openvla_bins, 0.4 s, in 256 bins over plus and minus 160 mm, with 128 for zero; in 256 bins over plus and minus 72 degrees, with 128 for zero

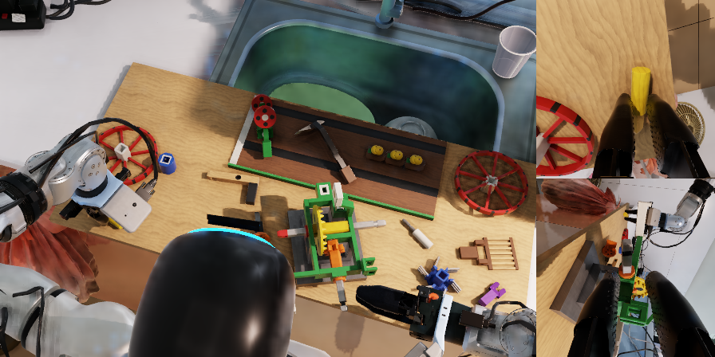R 129 156 778, -92 -21 34, -21 -45 -87, 23. L -250 56 913, -1 48 88, -54 73 -41, 13. Camera 860, 0 -47 -88

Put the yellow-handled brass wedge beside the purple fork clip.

146 105 94 122 132 113 83 135 113 99 131 134 128 0
